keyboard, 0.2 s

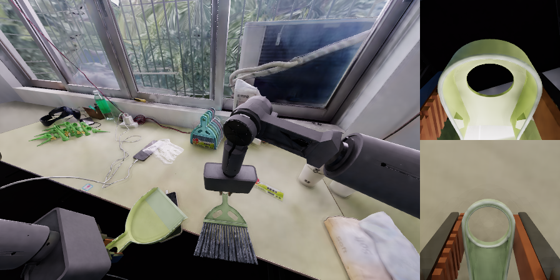R 57 396 228, 2 98 17, 100 0 -9, 23. L -238 394 75, 14 98 16, -78 1 63, 37. Base. Camera 458, 0 59 81, 100 -1 0

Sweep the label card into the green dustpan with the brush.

R> x23 L> x37 B -5 -9 1.0
